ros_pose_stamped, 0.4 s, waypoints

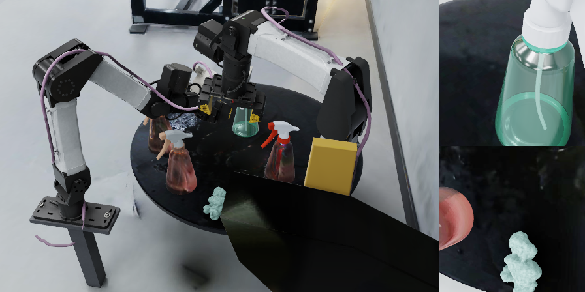R 172 -57 246, 22 10 -97, 0 -99 -11, 94. L 365 14 141, 71 -58 -39, -62 -78 4, 94. Camera -655 -185 838, 76 14 -64, 18 -98 0
right_pose: {position: {x: 0.1716, y: -0.0573, z: 0.2461}, orientation: {x: -0.992, y: 0.004, z: -0.113, w: 0.053}}
right_gripper: {position: 0.0944}
left_pose: {position: {x: 0.3653, y: 0.0136, z: 0.1406}, orientation: {x: 0.790, y: -0.265, z: 0.517, w: 0.196}}
left_gripper: {position: 0.0944}

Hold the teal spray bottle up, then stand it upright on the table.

right_pose: {position: {x: 0.1266, y: -0.0370, z: 0.2207}, orientation: {x: -0.993, y: 0.030, z: -0.117, w: 0.005}}
left_pose: {position: {x: 0.3738, y: -0.0086, z: 0.1147}, orientation: {x: 0.721, y: -0.287, z: 0.586, w: 0.234}}
